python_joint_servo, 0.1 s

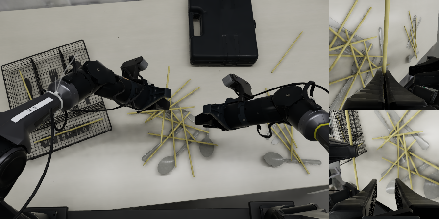R joints 8 87 -39 60 52 -32, 243 -118 144, 11 70 -71, 1 -72 -70, 25. L joints -29 106 -64 -61 45 22, 289 -18 144, 1 -71 -71, -17 -70 70, 3. Camera -2 0 849, 37 -3 -93, -3 -100 2
right.servo_j([0.133, 1.512, -0.675, 1.046, 0.904, -0.560])
right.gripper.move(0.025)
left.servo_j([-0.504, 1.853, -1.118, -1.060, 0.794, 0.391])
left.gripper.move(0.003)

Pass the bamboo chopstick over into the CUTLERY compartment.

right.servo_j([0.038, 1.515, -0.756, 0.830, 0.964, -0.508])
right.gripper.move(0.026)
left.servo_j([-0.450, 1.787, -1.062, -0.869, 0.827, 0.454])
left.gripper.move(0.000)
